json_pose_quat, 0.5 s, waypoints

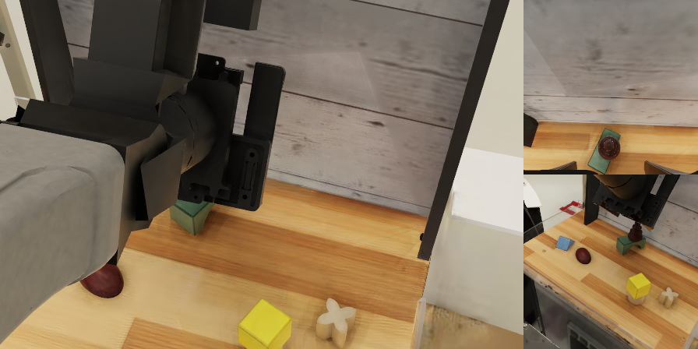R 419 17 98, 76 3 -65, 3 -100 0, 74. Camera 54 -142 607, 58 17 -80, 28 -96 0
{"arm": {"position": [0.419, 0.017, 0.098], "rotation": [0.009, -0.910, -0.015, -0.415], "gripper": 0.074}}

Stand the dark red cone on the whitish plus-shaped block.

{"arm": {"position": [0.419, 0.018, 0.081], "rotation": [0.009, -0.916, -0.016, -0.402], "gripper": 0.062}}
